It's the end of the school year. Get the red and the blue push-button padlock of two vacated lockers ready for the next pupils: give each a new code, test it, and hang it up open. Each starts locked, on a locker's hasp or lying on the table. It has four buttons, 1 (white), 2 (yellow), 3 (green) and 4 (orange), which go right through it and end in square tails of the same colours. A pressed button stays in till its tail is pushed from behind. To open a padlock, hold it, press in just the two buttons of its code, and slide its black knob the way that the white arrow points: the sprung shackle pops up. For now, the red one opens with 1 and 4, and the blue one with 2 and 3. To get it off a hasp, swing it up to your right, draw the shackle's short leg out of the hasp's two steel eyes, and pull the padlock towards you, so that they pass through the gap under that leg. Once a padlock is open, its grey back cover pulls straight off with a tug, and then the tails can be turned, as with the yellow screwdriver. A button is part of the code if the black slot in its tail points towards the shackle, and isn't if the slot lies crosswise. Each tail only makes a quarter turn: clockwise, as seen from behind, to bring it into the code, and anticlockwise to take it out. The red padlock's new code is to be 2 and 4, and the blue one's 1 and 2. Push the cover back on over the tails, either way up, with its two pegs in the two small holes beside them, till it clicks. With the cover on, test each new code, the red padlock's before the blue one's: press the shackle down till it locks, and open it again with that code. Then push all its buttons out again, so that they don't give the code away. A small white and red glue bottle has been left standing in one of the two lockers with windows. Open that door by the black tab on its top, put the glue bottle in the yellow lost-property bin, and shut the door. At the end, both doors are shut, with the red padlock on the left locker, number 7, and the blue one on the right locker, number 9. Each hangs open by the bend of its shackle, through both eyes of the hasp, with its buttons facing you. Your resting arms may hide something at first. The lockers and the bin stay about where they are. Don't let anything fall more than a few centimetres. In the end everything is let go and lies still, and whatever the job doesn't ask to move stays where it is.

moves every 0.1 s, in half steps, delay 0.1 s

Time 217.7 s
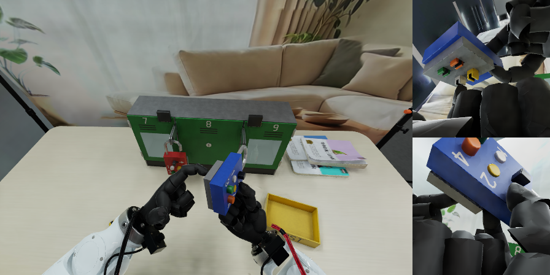C544 R512581298497411546589477461021e594583206 L495577285571439464555516582093e407589205

L497500500
L478506508
L484528500
L498548493
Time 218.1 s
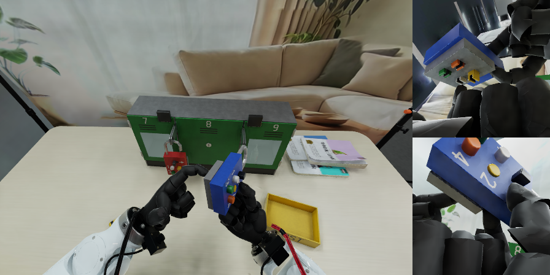C544 R512581298497411546589477461021e594583206 L494578285570439464556516582093e407589204

L510534488
L513512490
L515496491
L518496491
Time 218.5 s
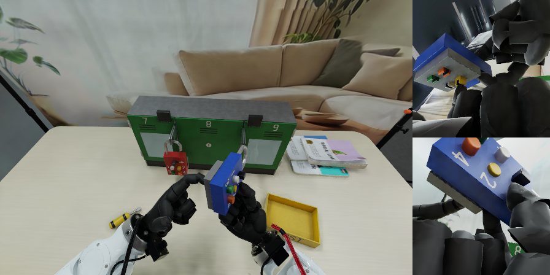C544 R512581298497411546589477461021e594583206 L496583284571439464555516582093e409589204

L499500502
L484506507
L482506509
L478490518
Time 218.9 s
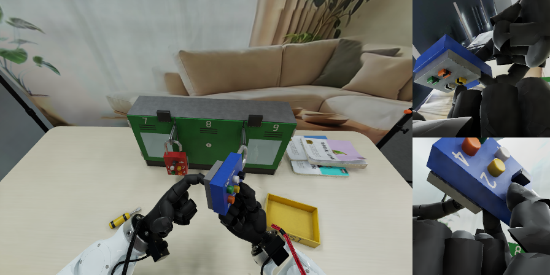C544 R512581298497411546589477461021e594583206 L495583284570438464556516581093e409589204

L471474525
L482480519
L495492506
hold
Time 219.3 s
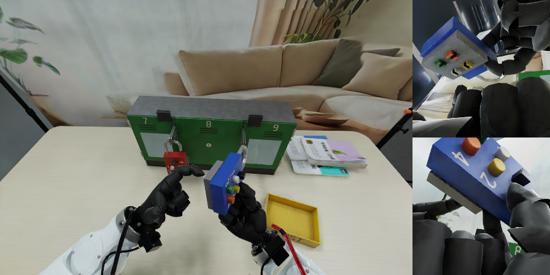C544 R512581298497411546589477461021e594583206 L491580287570439464555516582093e407588206

hold
R497502503506502484490 L495504512498500512500
R494506508510504469490 L491508521498498522500
R495502512514504465490 L486504527500496526492
R491500511514504465490 L488504527498498524492
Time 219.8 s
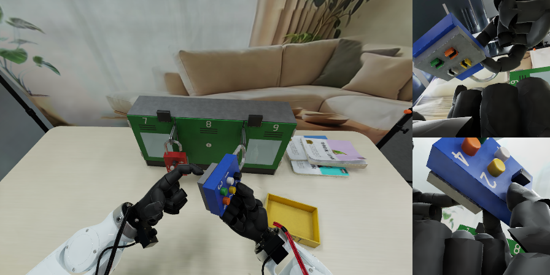C544 R511582298487411544585468459021e596582207 L491582289575444465554522581093e405587206

R491502511514506465490 L487504528498498524493
R492502509512504466490 L486506527498498524500
R494504511512504466490 L486506527498498524495
R494504511514504465490 L487506525500498526500
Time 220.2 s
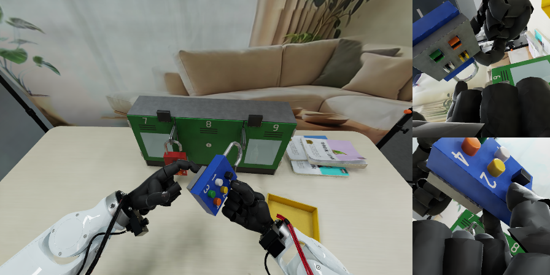C544 R509584301462415536571449452021e601577210 L488584295586459468547535581082e399583209

R493504512514504465490 L487506525500498526495
R493504512514506465490 L486504527498498524500
R491506511514506465490 L486506527498498524495
R492506509512504466490 L487506525498498524500
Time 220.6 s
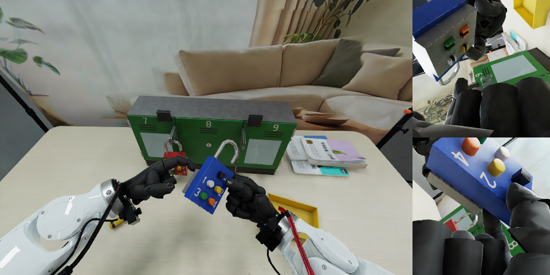C544 R507587303442425530553436444021e604573213 L486586300592475470539544581073e395580213

R494506511512504466490 L487506525498500524495
R493508512514504465490 L487506525500500526500
R493508512512504466490 L485508524500498526495
R495508512512504466490 L485508524498498524500
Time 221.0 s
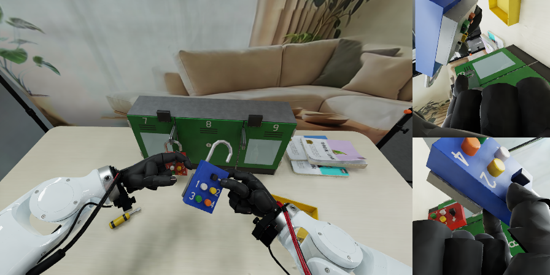C544 R506590306425440527533430436021e606571215 L483588305595492471529552580065e392576218

R495508512514504465490 L485510524497500526495
R494508513514504465490 L485508524497500526500
R495508512513504469490 L485508524498498522495
R497506510510504475490 L488506521498498519500
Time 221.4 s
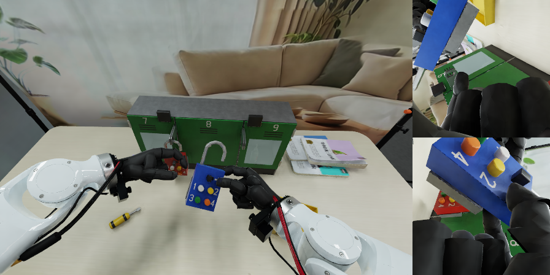C544 R505593308412460525512430429021e607569218 L480590310595508472519558579057e390573223

R496504507508502481490 L490508515497498516500
R497498503505500491490 L492504509501500508500
R497500503503502490490 L494504508501500508496
R498504506506502484490 L491506511498500512500
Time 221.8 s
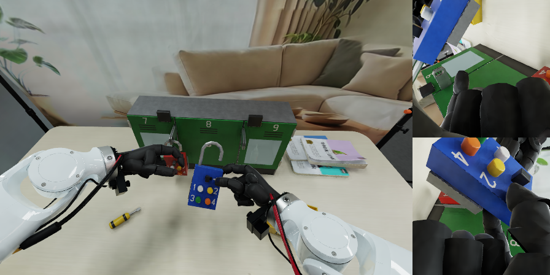C544 R505595310408470525502433426021e607569220 L479592313595517472513560579052e390571226

R496502507507502485490 L491504511498500512500
R496502507507502485490 L490506512498498512500
R497500503503500490490 L492504509500498510500
R497494500 L496502505
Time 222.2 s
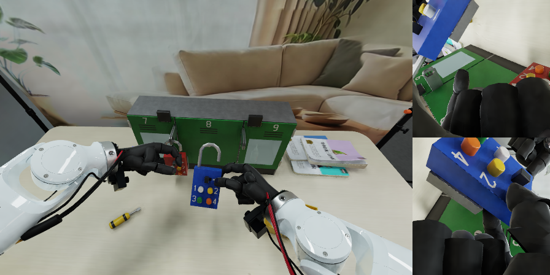C544 R504596311405480525493436424021e607569221 L477592315593524472507562578049e390570229

R499494502
hold
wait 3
L521502497
L540506492
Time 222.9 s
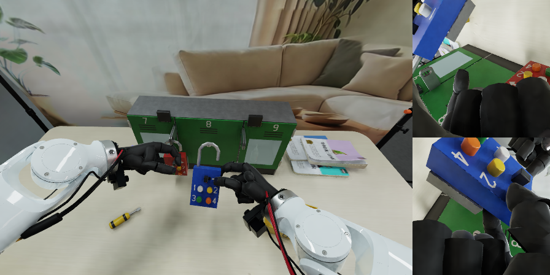C544 R504596311405481525493436424021e607569221 L477593315593526473506562578049e390570229

L552506491500502497500
L543506492
L532504495
L527502496
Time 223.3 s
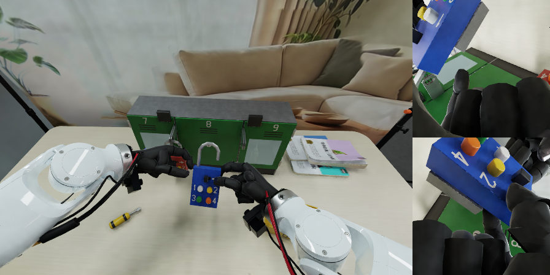C544 R504596311405481525493436424021e607569221 L485594314593525472506562578049e393573231

L524500496498500499500
L521500497
L517502498
L517502498
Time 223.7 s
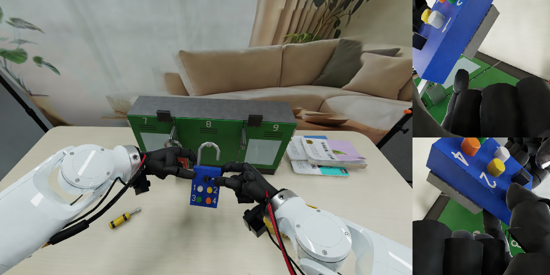C544 R504596311405481525493436424021e607568221 L490595313593525472507563578049e395574232

L517502498
L510496498500500500485
L505492497500500500485
L501492498501500498463
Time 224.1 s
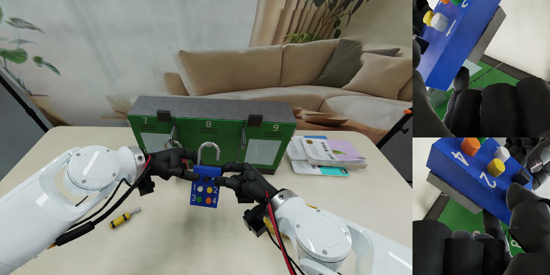C544 R504596311405481525493436424021e607568221 L492595312593525472507563577036e397575232

L500496500501500498469
L500498500498500499483
L499500502498500499483
L499500502500500500483
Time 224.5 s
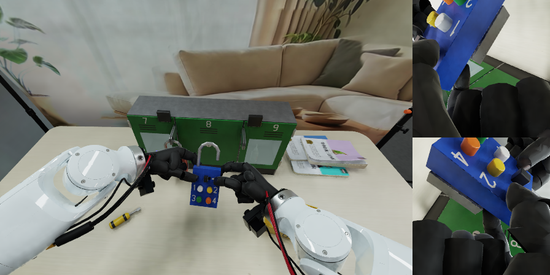C544 R504595311405480525493436424021e607568221 L492594312593524472507563577021e397575232

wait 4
R500504497501500498517
R498508496501500498517
R496510492500500500527
R495514491499500502517
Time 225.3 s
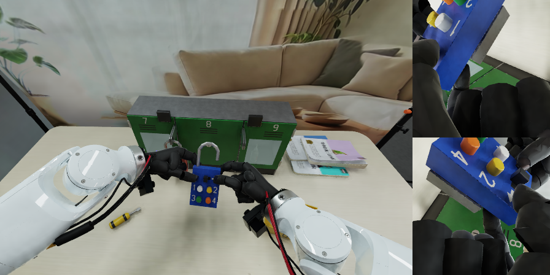C544 R504596311405481525493437423033e607568221 L492595312593525472507563578021e397575233

R516516487499500502508
R537518484
R548514483 L493498499
R545502480 L483498499
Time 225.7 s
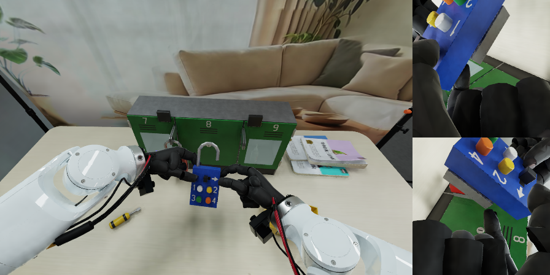C544 R509598309405480525493437423045e609565219 L492594312593525472507563577021e396575232

R540484476498500499517 L458500494
R536472472498500499517 L441502490
R530462473500498500523 L430504491
R525464476498498499517 L435502491
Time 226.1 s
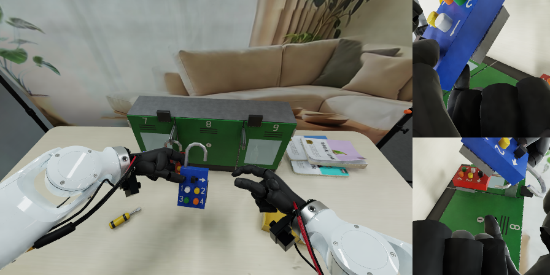C544 R517593304405480525493437423065e615556215 L482594311593524472507563577021e391572228

R519468480498500499508 L445502491
R509482486 L471502494
R507488488500498500517 L477502497
R509486489500498500517 L474502494
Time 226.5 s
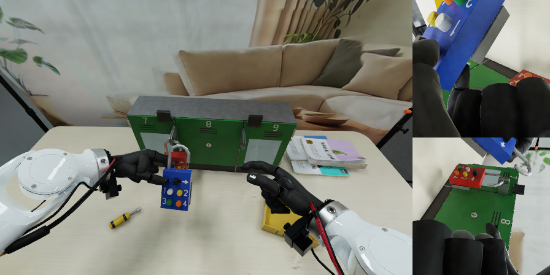C544 R520588301405480525493437423081e619548213 L473594310593525472507563578021e387568224

R510486490498500499507 L470502496
R506490489 L477502497502500501490
R505492491 L481502498
R505494491 L484502497
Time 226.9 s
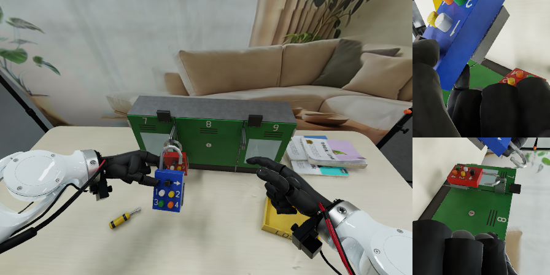C544 R522585300405480525492437423093e620543212 L469595310593525472507562578021e385567222

R505494494 L484502497
R505494494 L484502497
R505492494 L484502497
R502496494 L491502498
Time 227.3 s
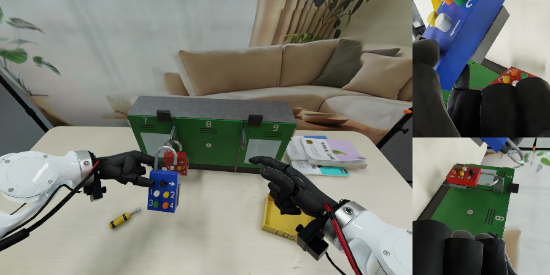C544 R524583299405480525492436423093e621540212 L465595309593525472507562578021e383565221

R500500497
R500502497
R500504497
R500504497
R497504497
R498504499
R500504497
R500502497
R500504497
R498504496
R497504497
R497504497
R500504497
hold
R500504497
R498502499500498500500e500502500
R493498502504494498500e499506502
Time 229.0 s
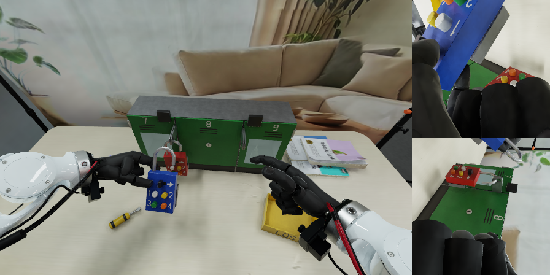C544 R524582299405480525493437423093e621539212 L464595309593525472507562578021e383565220

R490492510510490498500e498512506
R487486515513486497500e495518509
R485482521515482494500e493522512
R484478526519480492500e492526516
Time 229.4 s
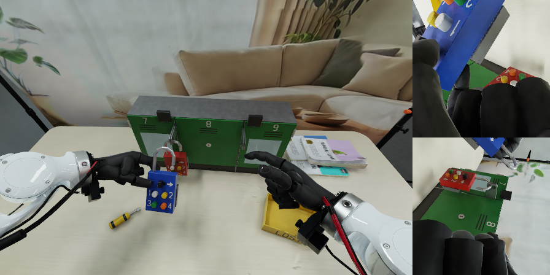C544 R521580300403481515499442418093e621541213 L464595309593525472507562578021e383565220

R481478529522476489500e489530522
R483480530523474485500e487532528
R485482534522474482500e486532533
R489484538522472479500e483532540
